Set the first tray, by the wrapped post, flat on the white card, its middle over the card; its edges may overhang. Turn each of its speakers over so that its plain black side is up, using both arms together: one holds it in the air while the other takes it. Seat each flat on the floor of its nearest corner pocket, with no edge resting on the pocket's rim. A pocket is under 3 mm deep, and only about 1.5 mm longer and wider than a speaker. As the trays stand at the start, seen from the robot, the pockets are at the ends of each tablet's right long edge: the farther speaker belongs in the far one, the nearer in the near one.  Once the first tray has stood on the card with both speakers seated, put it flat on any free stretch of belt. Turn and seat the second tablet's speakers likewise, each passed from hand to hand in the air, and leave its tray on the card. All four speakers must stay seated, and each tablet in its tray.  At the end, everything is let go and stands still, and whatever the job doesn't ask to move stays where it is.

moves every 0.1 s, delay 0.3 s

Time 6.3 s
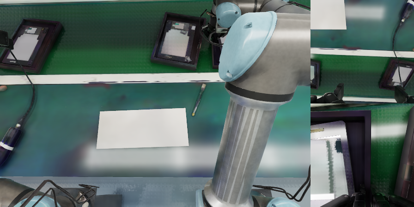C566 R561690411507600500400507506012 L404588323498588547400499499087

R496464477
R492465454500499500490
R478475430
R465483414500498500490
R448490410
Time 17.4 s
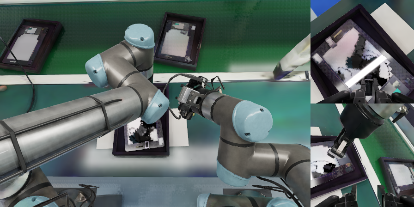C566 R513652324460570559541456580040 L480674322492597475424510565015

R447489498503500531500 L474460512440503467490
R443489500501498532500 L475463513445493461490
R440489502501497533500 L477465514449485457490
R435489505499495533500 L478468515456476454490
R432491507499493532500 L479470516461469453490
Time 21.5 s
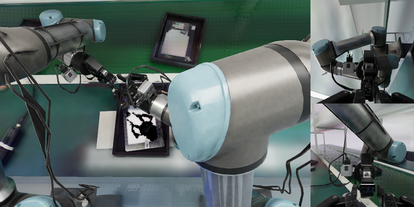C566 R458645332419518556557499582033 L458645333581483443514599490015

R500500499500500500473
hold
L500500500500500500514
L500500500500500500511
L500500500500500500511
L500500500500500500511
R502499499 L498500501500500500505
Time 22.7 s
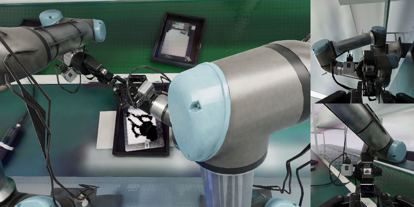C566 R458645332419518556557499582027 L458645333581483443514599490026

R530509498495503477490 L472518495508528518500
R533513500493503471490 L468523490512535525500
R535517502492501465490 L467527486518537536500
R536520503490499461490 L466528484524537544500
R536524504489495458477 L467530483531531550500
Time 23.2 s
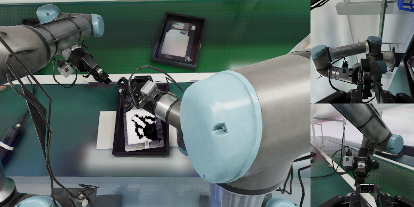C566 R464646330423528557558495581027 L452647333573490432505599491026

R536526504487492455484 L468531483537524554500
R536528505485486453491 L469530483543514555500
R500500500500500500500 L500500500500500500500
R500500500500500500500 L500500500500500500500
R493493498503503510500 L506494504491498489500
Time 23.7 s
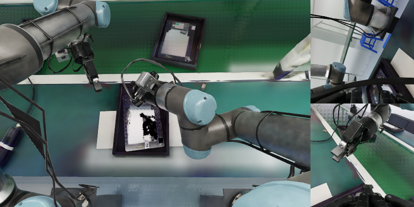C566 R474653332441562551552480583001 L443656327538535414463591520026

R492492498504504512500 L506494505490498489500
R495495498502503508500 L504497504494498493500
R498497499501502504500 L502498503497499496500
L501499502
L500500501
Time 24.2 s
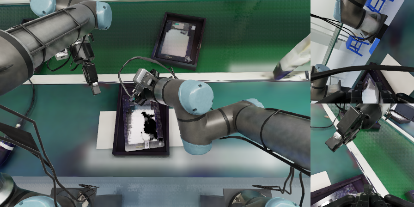C566 R476654333444567549548478585000 L442657326532543415457586527026

hold
hold
hold
hold
hold
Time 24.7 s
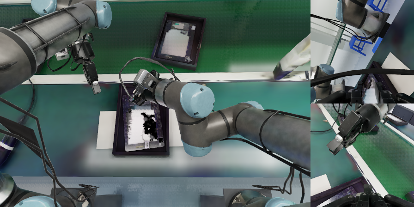C566 R475654333443565550550479584000 L442657326534540415459588525026

R502502500499499497538 L498502499502501503500
R504504499498498495538 L497503498505502504500
R509508499496495489538 L494506495510504509500
R513511498495493483538 L492507493516506512500
R521517497491488474524 L489511491525507518500
R528522495487484466510 L486515489533507522500
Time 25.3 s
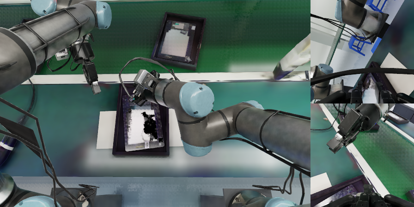C566 R476655332444567549550479584000 L442657326533541415458587526026

R535528493482476458500 L483518487541504526500
R541532492478470453500 L480520486548501527500
R540530491476467455500 L479521486553495526500
R538526491476467460500 L479521487557491523500
R531521492479472468500 L481519489553488517500
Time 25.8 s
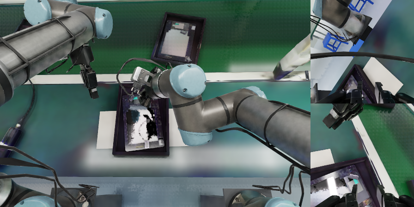C566 R482661332461585534531477592038 L438661323517568428445567550026

R525516494483476476500 L483516490549487512500
R517511496487483483500 L486513492540487507500
R512507498491488489500 L489510493532489503500
R507504499495493493500 L493507495523492501500
R504502500497496496500 L495504496516494500500
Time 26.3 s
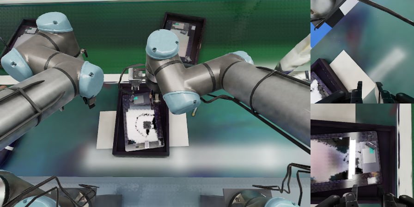C566 R493669330492599507495493600038 L432668319500597475430518569026

R502501500499498498500 L497502498510496500500
L498501499505498500500
hold
hold
hold
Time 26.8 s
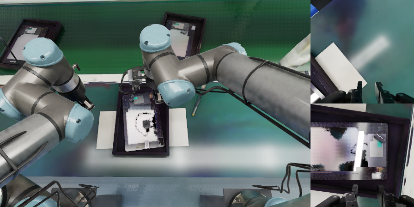C566 R495671329500600500486500599038 L430670318499600497424501565026

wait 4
R499495500 L506501502
R500490500 L511501504500499500500
R507481499500499500500 L523502508500497500500
R515474499500498500500 L534503513500495500500
R535475497500496500500 L551504520500493500500
R552479496500495500500 L565505525500492500500
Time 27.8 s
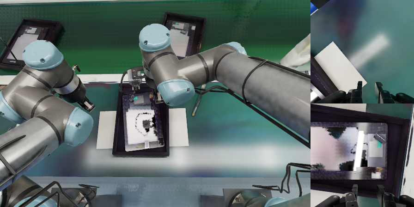C566 R495670329500600500486500599038 L430670318499600500423500564026

R570485495500493500500 L579507530500490500500
R583490493499492500500 L590508533501489500500
R591493492499491500500 L586512532501490500500
R595495491499490500500 L580515529500490500500
R597495490500490500500 L561519523500493500500
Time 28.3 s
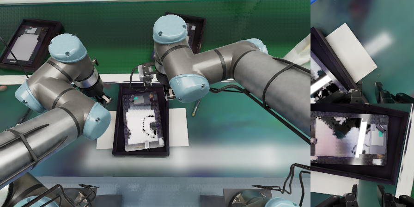C566 R506663329500600501482499598038 L446671324499600500419500558026

R597496490500490500500 L545522517500494500500
R589497491500491500500 L528521510500497500500
R579498491500492500500 L516518506
R563502492499494500500 L509512503
R549506494499495500500 L504508502
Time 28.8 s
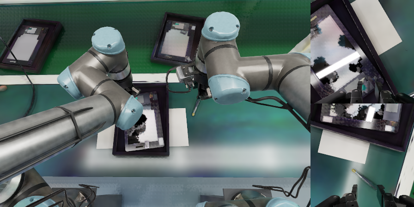C566 R535661328500600500472500596038 L467676332499600500414499551026

R532508495499497500500 L502504501
R519509496 L501503501
R510507498
R505505498
R503504498
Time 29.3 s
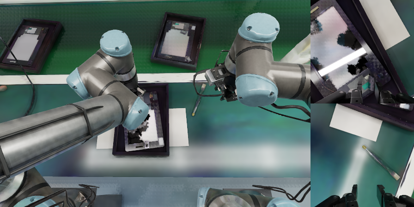C566 R553662327500600500466500594038 L470679334499600500413499550026

R502503498
R501502498
R501501498
hold
hold
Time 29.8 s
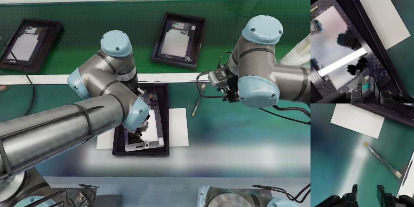C566 R555663326500600500465500594038 L470680334499600500413499550026

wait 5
L499505501
L498511502
L498515502
L497519502
L498518500
L498515500
L501511498
L503507497
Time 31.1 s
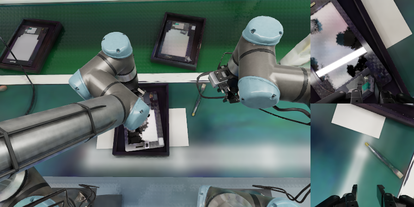C566 R555664326500600500465500594038 L470682334499600500413499550026

L505504495
L507501494
L509501493
L510501493
L509502493
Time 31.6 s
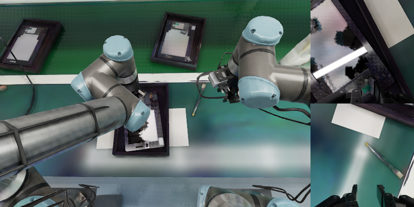C566 R555664326500600500465500594038 L470685334499600500413499550026

L508502493
L506501495
L503500496
L498498500
L494496502
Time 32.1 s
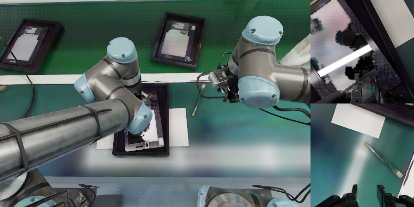C566 R555663326500600500465500594038 L473685333499600500413499550026

L492495503
L492495504
L494496503
L496498502
L498499501
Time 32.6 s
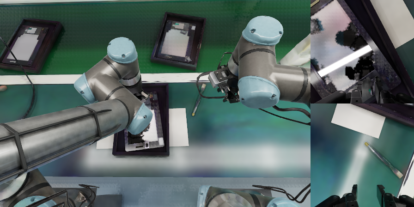C566 R555663326500600500465500594038 L473685332499600500413499550026

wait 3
L503500498
L506501496
L508502494
L510502493
L510503493
L510504493
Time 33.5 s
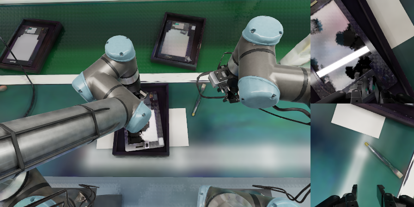C566 R555663326500600500465500594038 L472684333499600500413499550026

L509505494
L508506495
L506507495
L504508496
L503506497
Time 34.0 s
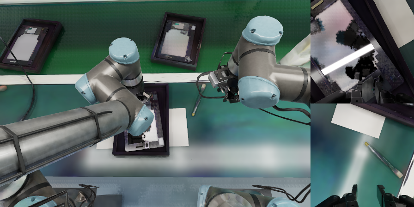C566 R555663326500600500465500594038 L475684331499600500413499550026

L501505498
L498501499
L496499501
L492497503
L488496505
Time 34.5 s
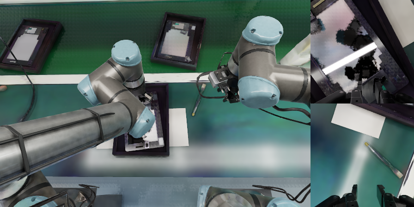C566 R555663326500600500465500594038 L476685331499600500413499550026

L489496506
L490497506
L493499504
L496500502
L498500501
hold
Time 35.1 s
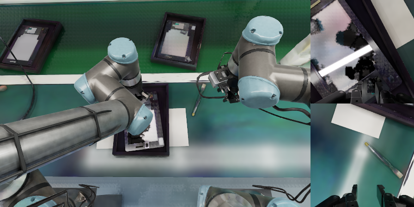C566 R555663326500600500465500594038 L473685332499600500413499550026

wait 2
L499503500
L498506501500502499500
L499508501
L499510500
L499509499
L499508499
L499506499
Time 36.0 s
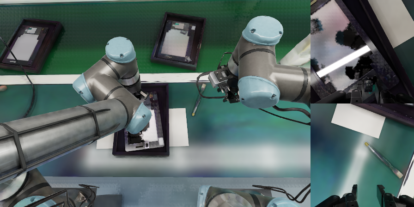C566 R555663326500600500465500594038 L472685333500600500414500551026

L499504499
L499503499
L499503499
L499502499
L499502499
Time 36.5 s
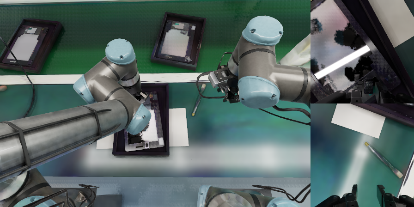C566 R555663326500600500465500594038 L472686333500600500414500552026

hold
hold
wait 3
R497499500502502501500 L501499500500500500473
R493498500504504501500 L500499500500500500473
R486496499508508503500 L500499500500500500473
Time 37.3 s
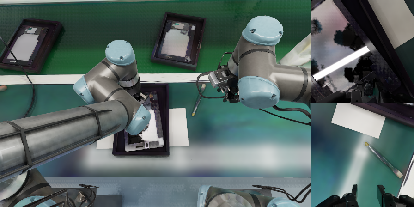C566 R555663326500600500465500594038 L472687333500600500414500552026

R479494499512511504500
R468491498517517508500 L500499500500500500485
R459488497521521511500 L501499501500500500485
R449485496524525517500 L501496501500500500485
R442483496527528521500 L501492501
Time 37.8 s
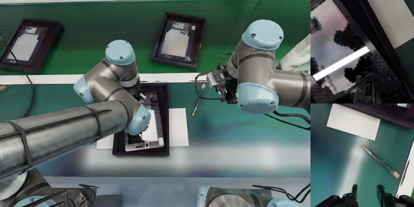C566 R552663326498600505471494595038 L472687332500600500414500552015

R436482496527528526500 L500488501
R432481496527528530500 L498484501499501500490
R430480496524525534500 L496476500494504501490
R429479495522523537500 L493469500489507502490
R431480496519519538500 L490461499478513502490
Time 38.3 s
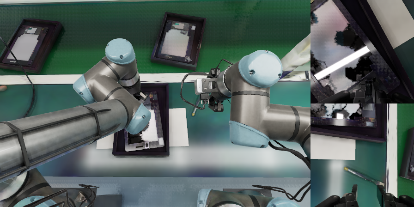C566 R539659325488595529495471595038 L472686333500600500414500552015

R433481496516516538500 L487456499468518502490
R437483496513512537500 L486454498458522498490
R441484496510509535500 L484454498450524493490
R444485497508506533500 L485455497445522485490
R446486497506503532500 L485457498442518479490
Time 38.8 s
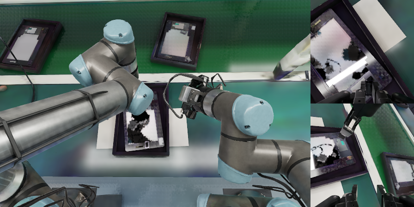C566 R516653324465574557536455582038 L470676332497599484420507559015

R446487499504501531500 L486460498443512471490
R446488499503500531500 L487462499444505466490
R442489501502498532500 L489464500448497460490
R438489502501497533500 L490466502452490457490
R433489506500495533500 L491468503458481455490
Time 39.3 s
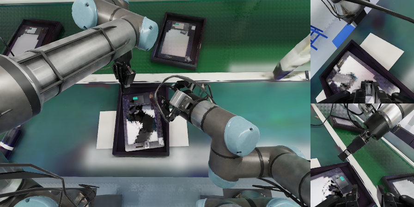C566 R499649324446554565555465575038 L465663331502575434439553558015

R430490507498493533500 L491470505462473454490
R432493510498492529500 L491473506468465455490
R435495512497492526500 L491474507473459457490
R444498513498493519500 L492479507480457464490
R452500514498494514500 L492482507485458471490
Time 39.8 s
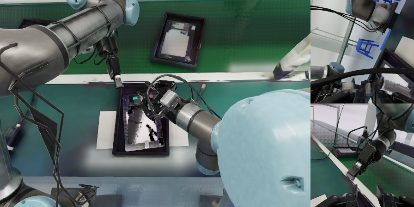C566 R481645325429532563562484577038 L462653330534527410470594517015

R463502513499496509500 L493488506490464479490
R472502512499497506500 L494491505493470485490
R480502509499499504500 L496495504496478490490
R486502507 L497498502497485494490
R492501505 L498500501498491497490
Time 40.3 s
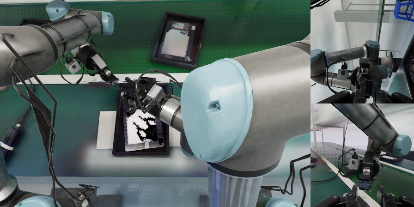C566 R465644329420519557558498582038 L459646332571490431506599491015

R495501503 L499501500499495498490
R498500502 L499501500499497499490
hold
hold
hold
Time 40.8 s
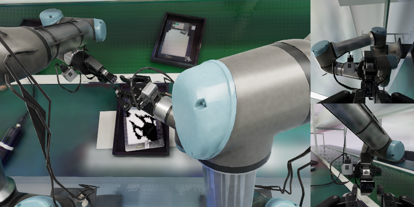C566 R461645330419517556557500582038 L459644333580483443514599490015

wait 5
R498501502500499499500
R496501504
R494501505
R493501505
R494501504
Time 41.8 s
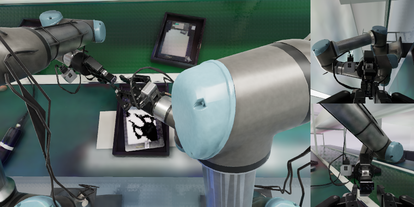C566 R460645331419518556557500582038 L458645333581482444514598490015

R495501503
R497501502
R498500502
R498500501
hold
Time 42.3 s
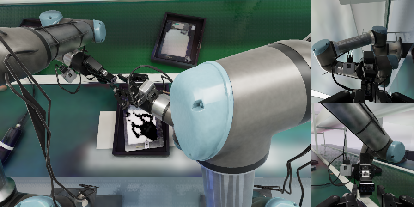C566 R459645332419518556557500582038 L458645333581483444514598490015

hold
hold
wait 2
R501500500500499500461
R501500500500499500461
R501500500500499500461
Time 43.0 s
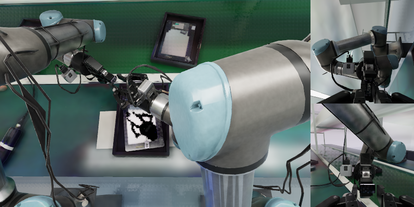C566 R458645332419518556557500582038 L458645333581483444514598490015

hold
R500500500500500500472
R500500500500500500472
R500500500500500500472
hold
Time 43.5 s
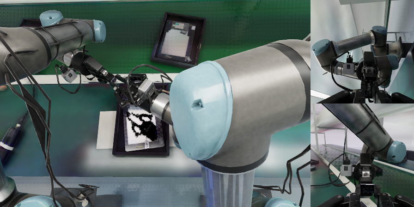C566 R458645332419518555556500583028 L459645333581482444514598490015

L500500500500500500514
L500500500500500500511
L500500500500500500511
L500500500500500500511
R502500498 L498501501500500500505
R504499497 L496501503
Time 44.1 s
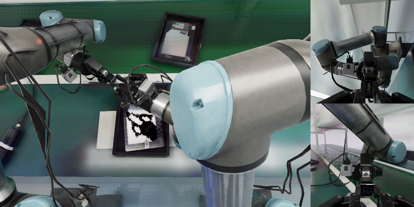C566 R458645332418518555556500583028 L459645333581482444514598490018

R509499495500501498490 L491503504501503501500
R512498493500501497490 L486505506501505502500
R519501493498502491490 L480510503503512506500
R525504494497503485490 L476514501504519510500
R530509496495503477490 L472520495508528518500
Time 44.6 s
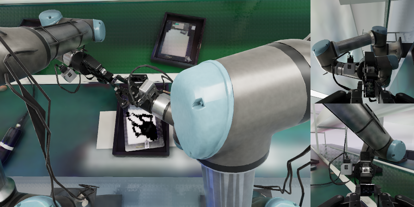C566 R459645332419519555556500583028 L458644333581483443514599490026

R533513499494503471490 L469524491512535525500
R535517501492501465490 L467528486518537536500
R536521502491499461490 L466530484524537544500
R536524503489495458490 L467531483531531551500
R536527503488492456490 L468532483536524554500
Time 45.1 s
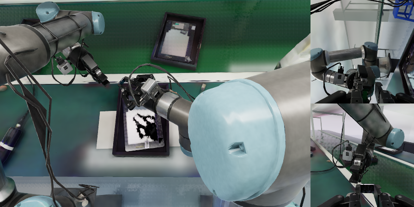C566 R466647331425534556558493581028 L451649332568496426500600494026

R536529504485486453490 L470532484543513555500
R537531504483482450490 L471531485548505554500
R538536505480476449490 L473529485552494550500
R539539505478471448490 L475528485556485546500
R537543506476467452490 L476526485558476539500
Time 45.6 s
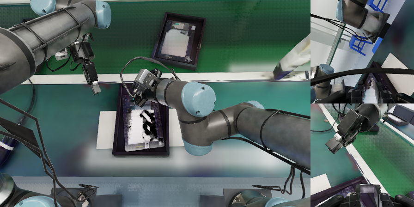C566 R477655333445569547547478586028 L441657326530546417454584530026

R535546506475466456490 L478525485560469532500
R529547505477469464490 L481521487555468522500
R523546504480473472490 L484517489549469515500
R516541503485481481490 L488512492537476508500
R510535502490487487490 L491509494527481504500
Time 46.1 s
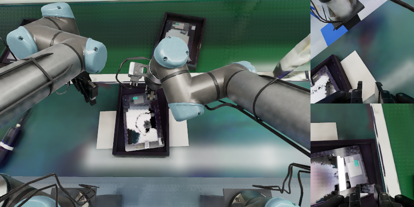C566 R488668336480596518509484598028 L433666320505591460419527552026

R506526502494492492490 L495506497517488502500
R503519501497495496490 L497504498510493501500
R501511501498497498490 L498502499505496500500
R500506501
R500503501
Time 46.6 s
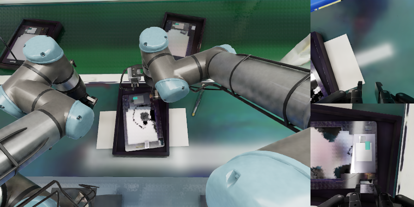C566 R493680337499600501488499599028 L430669318500600497407501536026

hold
hold
hold
hold
hold
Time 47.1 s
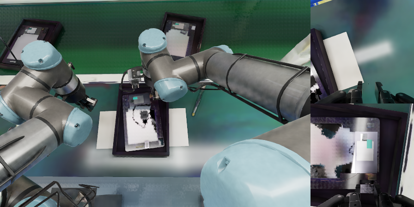C566 R493682337500600500486500599028 L430670318500600500406500533026

R500505500
R500510500
R500513500
R500514500
R500512499
R500510499
R500508499
R500506499
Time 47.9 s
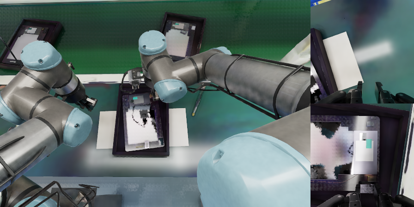C566 R493685337500600500486500599028 L430670318500600500406500533026

R500504499
R500503499
R500503498
R500502498
R500502499
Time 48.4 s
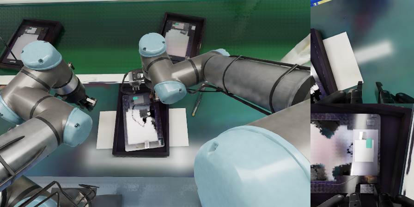C566 R493687337500600500486500599028 L430670318500600500406500533026

hold
hold
hold
hold
hold
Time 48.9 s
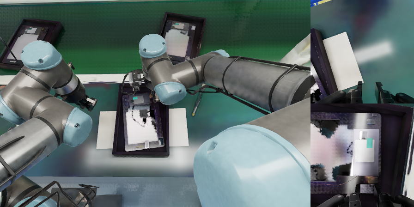C566 R493687337500600500486500599028 L430670318500600500406500533026

hold
R500499500500500500514
R500499500500500500505
R500499500500500500505
R500499500500500500505
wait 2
R500498501
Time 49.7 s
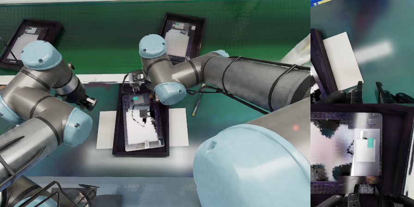C566 R493688337500600500486500599032 L430670318500600500406500533026

R500498501
hold
hold
hold
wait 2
R500498500 L505501497
